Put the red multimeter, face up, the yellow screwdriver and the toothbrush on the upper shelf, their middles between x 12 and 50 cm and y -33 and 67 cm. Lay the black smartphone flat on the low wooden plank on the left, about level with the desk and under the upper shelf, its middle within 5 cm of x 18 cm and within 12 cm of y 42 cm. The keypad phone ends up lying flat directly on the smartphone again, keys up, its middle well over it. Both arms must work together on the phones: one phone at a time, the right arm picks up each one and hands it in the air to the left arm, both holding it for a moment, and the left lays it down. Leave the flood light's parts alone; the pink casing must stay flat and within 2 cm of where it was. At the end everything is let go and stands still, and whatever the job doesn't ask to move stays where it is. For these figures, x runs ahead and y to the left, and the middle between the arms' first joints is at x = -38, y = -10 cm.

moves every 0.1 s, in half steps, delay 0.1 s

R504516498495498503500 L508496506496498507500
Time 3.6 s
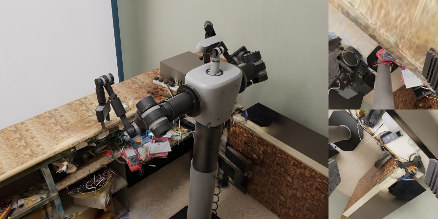C535 R577742735502600499514501599080e631735744 L408777609504600499514501599080e454771586

R507532495492498506500 L514492509494496513500
R519570490484498513500e593538489 L533484520491494529500
R526600485476494519500e630556476 L545476530487490544500
R540618487472496518500 L559474539483492548500
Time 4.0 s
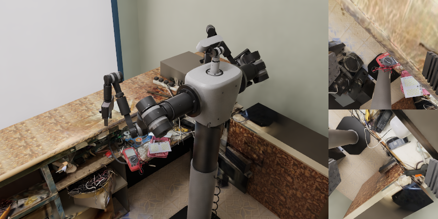C535 R578751733492599489509512599080e641741742 L412774613486599493508508599080e458772587

R541624482468496520500 L560472540482492550500
R538626480472496521500 L563480534483492548500e518516494
R534628479478496520500 L561488527486492548500e513516490
R526630475485496521500 L556508511490494543500
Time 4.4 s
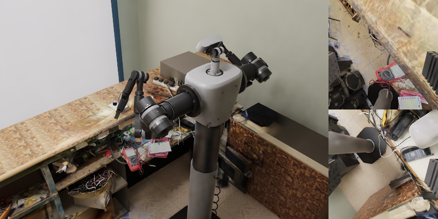C535 R583775730476592469499531595080e667755730 L425768621453586481494518598080e466776586

R520630473488496524500 L561526499495496537500
R513630469495496525500 L564550480501498530500
R509628468501500527500 L563568469507500526500
R504626461507502529500e565556382 L561584455508502522500
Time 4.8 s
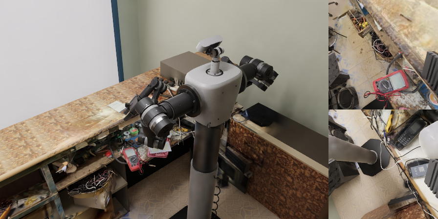C535 R584800726458584465488534593080e684767712 L437774620432571479485515598080e473784578

R501628459508504531500 L561594447509504518500
R498626456514506533500 L552600447509502508500
R495624454519508534500 L546602452507500501500e570546389
R493618452519510534500 L533600460505498488500e569532406
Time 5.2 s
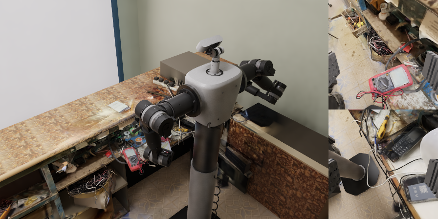C535 R582824720437574475483517597080e694779685 L449792612425565487486503599080e483796558

R492612454519512534500 L528602464503498474500
R495580462512510523500 L509598474502496463500
R496552471504508514500 L500598479500494453500
R496524486502502507500 L492594485500492448500
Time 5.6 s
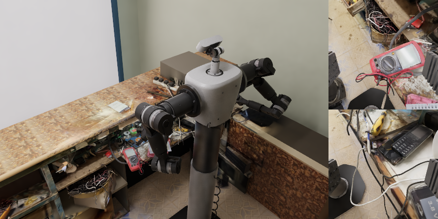C535 R581844714421561490487500599080e693787657 L453815608445583489485503599080e493800544

R498508493 L489592488499492445500
L485586490500492448500e472500500
L486584488500492450500e454500498
L479556490499494467500
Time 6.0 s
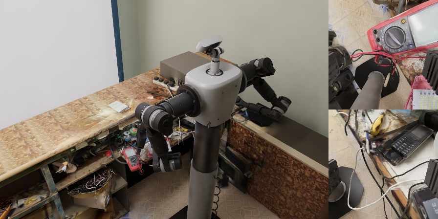C535 R581846713421560490488500599080e692787655 L454832607479597489484508598080e494800543

L484534491498496480500
L491516495499498492500e477500496
L492506494e480502493
L492502494
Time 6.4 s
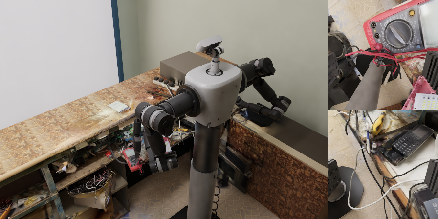C535 R581846712421560490487500599080e693787655 L452838606492599489483510598080e489800543

L495502496
L495502496
L495502496
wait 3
R486506491501496498490
R473510482501492496490
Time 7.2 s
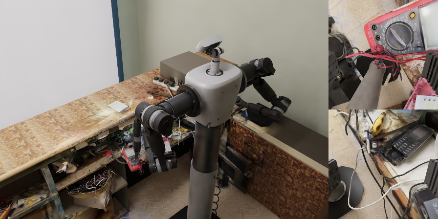C535 R580846712421561489486500599075e691788656 L451838606492599488483510598080e488800542

R449518470501486493472
R433524462501482493475
R427526465502482494472
R429528472502482494479
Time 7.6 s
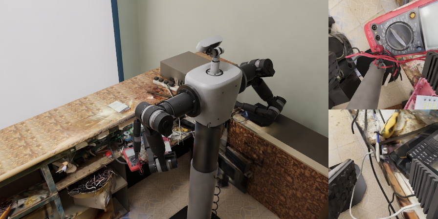C535 R569852705427566481475500597037e685791660 L451838606492599488483510598080e488800542

R446520483501488496485
R462510492501494498490
R483504496500496500495
R494500498
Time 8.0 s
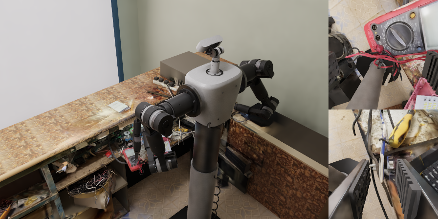C535 R561855702430567477469500595024e678793664 L451838606492599488483510598080e488800542

hold
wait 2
R493508496
R484516494
R476524491
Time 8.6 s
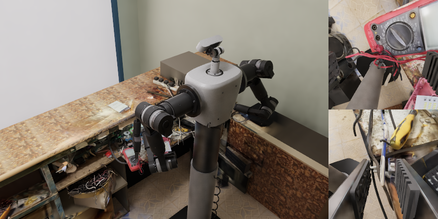C535 R560856702430567476468501595023e676794664 L451838606492599488483510598080e488800542

R471530488
R476528491
R482522493
R490516497
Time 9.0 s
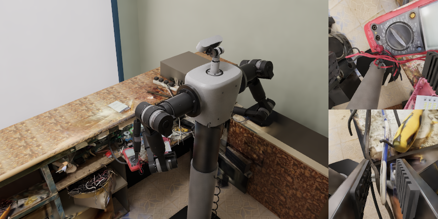C535 R555862700430567476468501595023e671796663 L451838606492599488483510598080e488800542

R493510496
R496504499500500500477
R498502499500500500477
R500500500500500500493
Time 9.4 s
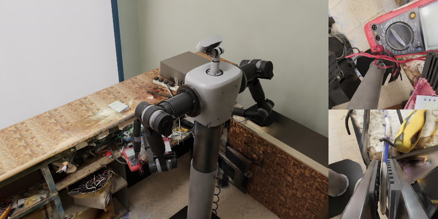C535 R554864699430567476468501595006e670796662 L451838606492599488483510598080e488800542

R500500500500500500495
R500500500500500500495
R500500500500500500495
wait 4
R503494500501500496495 L489508504505504494500
R503488500502502491495 L478514508513506490500
R520480498503506490495 L452530514527512483500
R537472497505510491495 L434544520536520476500e434504442
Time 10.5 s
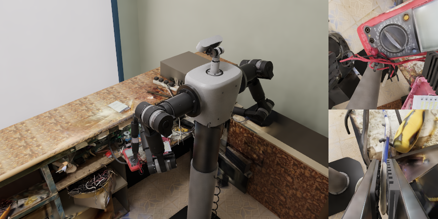C535 R555862699432570478470501595006e671796662 L448841608498600496488503599080e485800539

R554474501504506493495 L428544508542518478500e437502426
R562474507 L430538499547518482500
R563474527499482502495 L449532483548516486500
R563476540498466506495 L461526472550512493500
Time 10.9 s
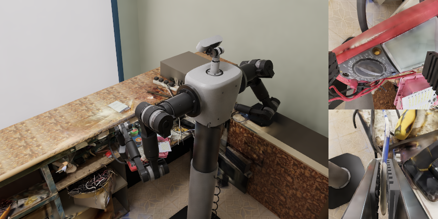C535 R565856700434572479470501595006e680792663 L436848613516594530503469595080e477801525

R541474532498468506495 L478520461552508497500e540494400
R516470506495472506495 L489514454554506501500e554490404
R479466459491482505495 L504506451555500507500
R453464429489492504495 L512504445551496511500
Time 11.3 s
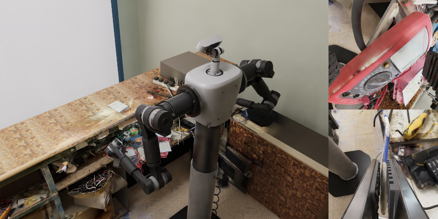C535 R570849701437568461450503587006e682789674 L432850607519569569511428569080e486799503

R436460402489494507495 L526500441551492514500
R433460396489496507495 L530496439552490515500
R430458400488496505495 L534494437551490514500
R429454404489496504495 L532494438550490516500e576482491
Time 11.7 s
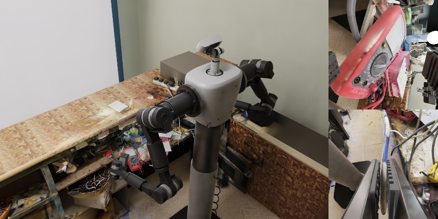C535 R559842683437563455447508585006e677792671 L437847598510541591519410539080e499794489

R422448413492496504495 L530494442550488516500e563494522
R418444420493496505495 L526492451549488513500
R410436432495498506495 L518496463536492507500
R407432440496498505495e425516502 L508498478523494504500
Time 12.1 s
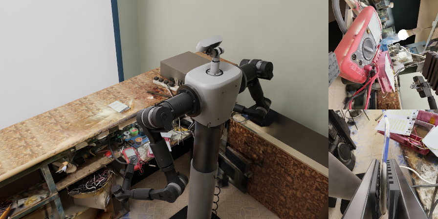C535 R543832666437559450445512583006e666796666 L443845587501507600529405506080e509793490

R402428449e414514512 L502500491510498503500
R400426455
R397420455
R397420455499500504495
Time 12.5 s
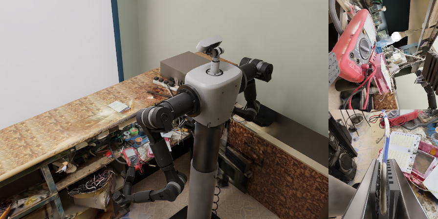C535 R524819655437558449445513582006e649799666 L444845585500500600531405500080e509793492

R399418462499502507495
R399416468500504506495e401490509
R403412479500510506495e404486511
R404410490504514508495
